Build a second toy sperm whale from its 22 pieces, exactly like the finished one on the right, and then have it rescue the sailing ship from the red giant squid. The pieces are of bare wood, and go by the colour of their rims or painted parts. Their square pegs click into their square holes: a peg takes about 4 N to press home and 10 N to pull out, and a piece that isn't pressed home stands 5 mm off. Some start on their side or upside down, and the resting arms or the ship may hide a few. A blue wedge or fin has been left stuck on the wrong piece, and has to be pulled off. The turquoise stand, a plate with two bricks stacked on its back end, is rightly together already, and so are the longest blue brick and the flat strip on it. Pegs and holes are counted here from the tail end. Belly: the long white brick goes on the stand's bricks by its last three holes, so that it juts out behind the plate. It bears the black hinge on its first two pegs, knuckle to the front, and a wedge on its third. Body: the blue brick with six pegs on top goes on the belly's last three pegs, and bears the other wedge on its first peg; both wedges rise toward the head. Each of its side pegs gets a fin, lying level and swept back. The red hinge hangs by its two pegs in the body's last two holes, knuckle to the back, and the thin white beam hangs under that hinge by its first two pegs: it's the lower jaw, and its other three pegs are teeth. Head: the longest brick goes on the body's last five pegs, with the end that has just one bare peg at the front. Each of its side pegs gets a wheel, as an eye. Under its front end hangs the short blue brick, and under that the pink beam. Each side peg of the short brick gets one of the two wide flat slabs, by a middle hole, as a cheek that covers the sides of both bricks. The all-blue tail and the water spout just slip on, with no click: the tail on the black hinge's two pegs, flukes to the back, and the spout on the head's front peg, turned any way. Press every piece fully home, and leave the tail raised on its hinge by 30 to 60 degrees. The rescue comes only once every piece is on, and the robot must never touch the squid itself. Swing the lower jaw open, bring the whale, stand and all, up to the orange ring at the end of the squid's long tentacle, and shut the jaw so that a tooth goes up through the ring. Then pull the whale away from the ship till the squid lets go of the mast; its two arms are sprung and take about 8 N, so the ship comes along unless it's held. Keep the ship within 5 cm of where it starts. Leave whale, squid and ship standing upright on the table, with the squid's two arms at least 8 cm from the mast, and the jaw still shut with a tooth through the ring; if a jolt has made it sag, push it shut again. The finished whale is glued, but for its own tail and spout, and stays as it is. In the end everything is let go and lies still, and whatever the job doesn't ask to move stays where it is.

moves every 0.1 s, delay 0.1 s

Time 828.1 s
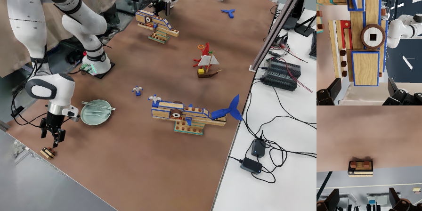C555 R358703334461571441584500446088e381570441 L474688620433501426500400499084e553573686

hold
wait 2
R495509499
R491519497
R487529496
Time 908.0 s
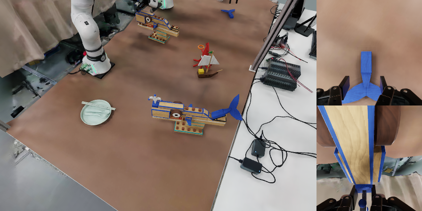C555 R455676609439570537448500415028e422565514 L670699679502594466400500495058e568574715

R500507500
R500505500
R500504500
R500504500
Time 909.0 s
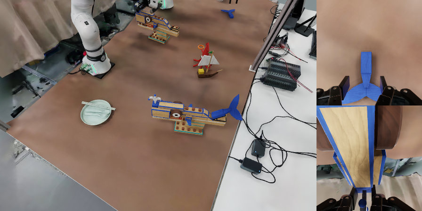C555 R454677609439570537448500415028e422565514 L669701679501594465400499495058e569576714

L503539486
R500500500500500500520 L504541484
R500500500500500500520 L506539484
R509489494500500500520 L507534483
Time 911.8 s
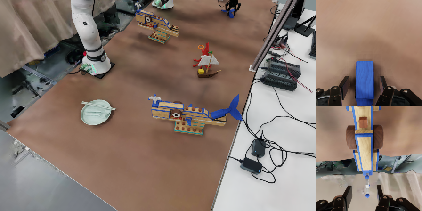C555 R472658599439570537448500415048e424564509 L671722670502593463400500495058e579587711

R499499499
R499503500
R499504500
R499504500
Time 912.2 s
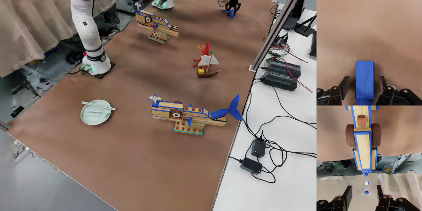C555 R471657599439570537448500415048e423564509 L671722670502593463400500495058e579587711

R499504500
R500504500
R500503501
R501502501
R501502501
R502501502
R502501502
R502501502
R502501502
R502500502
R502500502
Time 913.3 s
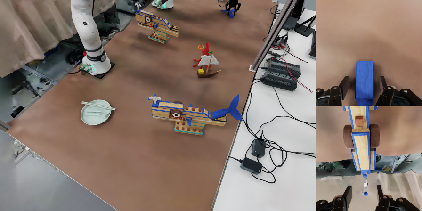C555 R471658598439570537448499415048e423564509 L671722670502593463400500495058e579587711

R502499502
R501499502
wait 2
R500496487499502499500 L499500500500500500460
R500494472497504498500 L499500500500500500460
R499491458496506497500 L499500500500500500460
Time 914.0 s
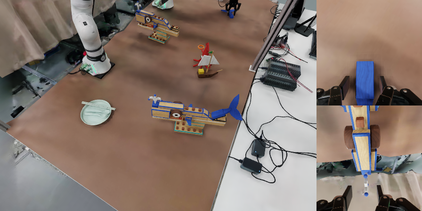C555 R473658597440571537446499416048e422563507 L671722670502593463400500495037e579587712

R496488447494508496500 L499500500500500500460
R491486441493509496500 L500500500500500500468
R487485440492509496500 L500500500500500500468
R485485441492509496500 L499485499500501500468
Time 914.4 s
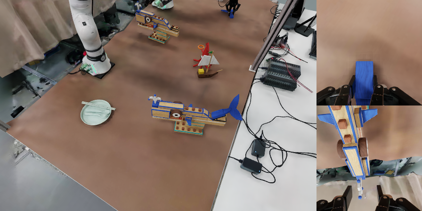C555 R475655583445574538441497420048e416560502 L671722670502593463400500495032e579586712

R484487443492509496500 L498470499
R485488444492510496500 L497456498
R485491458494508498500 L495461498
R486491458494508498500 L486463494501504501490
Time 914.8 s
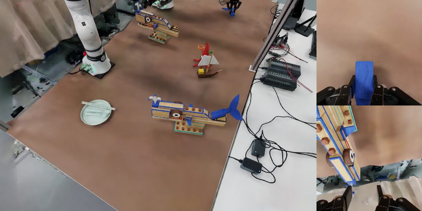C555 R475652570450578537435495424048e408557497 L671713670503592462400501496032e576583712

R487492456494508497500 L477466489501507502490
R487491450493509497500 L471467485502510502490
R487492460494507498500 L476476488502509502490
R488490459494508498500 L475475487503510501490
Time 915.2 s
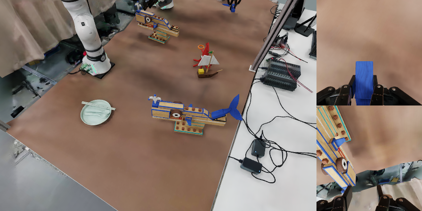C555 R475651560454581537431493428048e402555494 L666704666500592460400501502032e570577712

R489490457494508498500 L473475486503512501490
R491489451493509497500 L469472483503513501490
R490490460495507498500 L475477487503511501490
R493489461495508498500 L474476487503511500490
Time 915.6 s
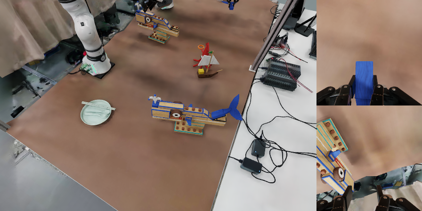C555 R477649549459584535426492433048e396555491 L659696660496592460401501512032e564572711

R496489460494508498500 L472475486503513500490
R501489456493509498500 L468473483503514500490
R498491465495507499500 L475479488503511500490
R499490464495507499500 L472482486504513500490
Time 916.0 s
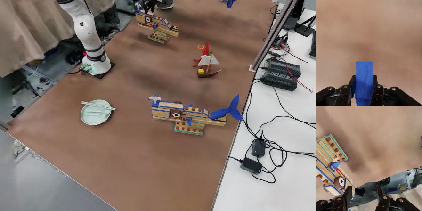C555 R481647537465587534421492439048e393554489 L651688654492592461403501524032e558568710

R500489461494507499500 L468485484504515500490
R503487456493508499500 L463486480504517500490
R500488466495507499500 L472490485503513500490
R496486464495507499500 L471493484503513500490
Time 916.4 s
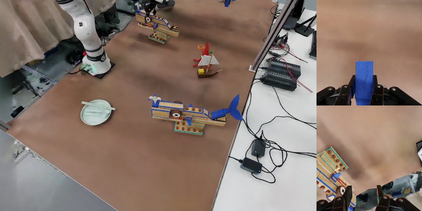C555 R485645527469590531417491444048e391554487 L641685647487592463407502537032e553565709

R491486461495507499500 L469496483503515500490
R489486455494508498500 L464498480504517500490
R488487465496507499500 L473498485504513500490
R481488465496507499500 L471497484504514499490
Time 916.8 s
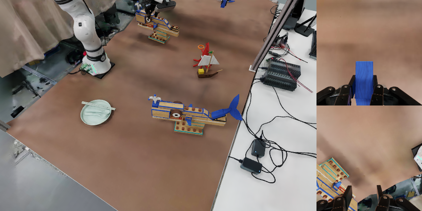C555 R486643517472592529414490449048e388554486 L633685641482592465412501548032e550564708

R474490464496506499500 L469497483503515499490
R469491459495507499500 L464497480503518499490
R472493469497506499500 L473497486503513499490
R468493469497506498500 L473497484504514499490
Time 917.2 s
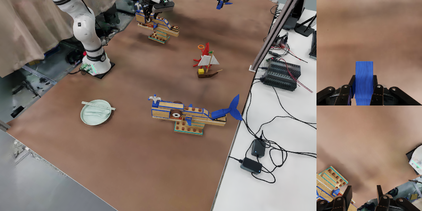C555 R483640506475593527412489454048e383555485 L623685635478592467420502559032e548563707

R464494468496506498500 L471497484504515499490
R460494464496507498500 L466497480503517499490
R465495473497506499500 L475498485503513499490
R472497484499504499500 L473498484503514499490
